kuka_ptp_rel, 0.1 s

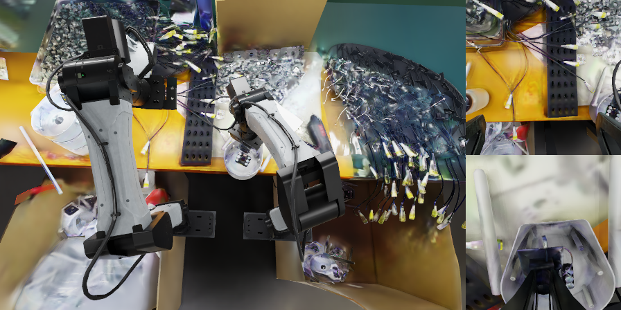R joints 23 90 63 -62 0 56, 247 -44 88, 2 1 -100, -54 -84 -2, 13. L joints 12 76 97 -84 6 10, 271 189 305, 45 -1 -89, 0 -100 1, 98. Camera -39 -12 829, 31 1 -95, 4 -100 0

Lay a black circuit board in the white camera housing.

R: PTP_REL {A1 0.07, A2 0.12, A3 0.16, A4 -0.12, A5 0.01, A6 0.17}
R: GRIP(0.0)
L: GRIP(98.2)
